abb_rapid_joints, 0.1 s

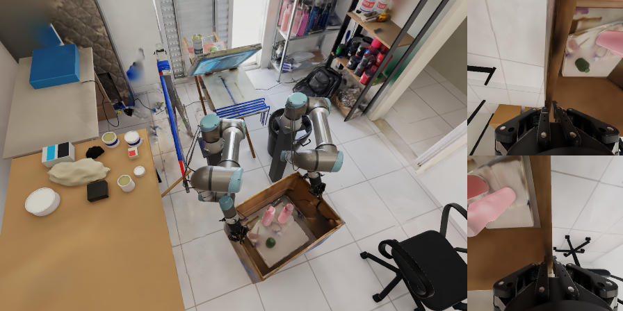R joints -114 -3 130 -253 -69 -26, -473 -324 -267, -65 -12 -75, 17 -99 1, 13. L joints 247 -17 120 -224 -69 -30, -577 284 -253, -58 -13 -80, 22 -98 0, 11. Camera -933 462 1247, 53 -19 -82, -33 -94 0
T_ROB_R: MoveAbsJ [-113.6,-2.5,129.5,-253.2,-68.7,-26.2], vmax, fine, tool0;
T_ROB_R: g_MoveTo 12.7;
T_ROB_L: MoveAbsJ [246.5,-16.8,120.0,-224.4,-69.4,-30.0], vmax, fine, tool0;
T_ROB_L: g_MoveTo 11.4;

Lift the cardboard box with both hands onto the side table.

T_ROB_R: MoveAbsJ [-114.7,-14.2,138.0,-249.5,-69.0,-26.3], vmax, fine, tool0;
T_ROB_R: g_MoveTo 0.0;
T_ROB_L: MoveAbsJ [244.7,-28.0,127.4,-220.3,-68.9,-30.8], vmax, fine, tool0;
T_ROB_L: g_MoveTo 0.5;
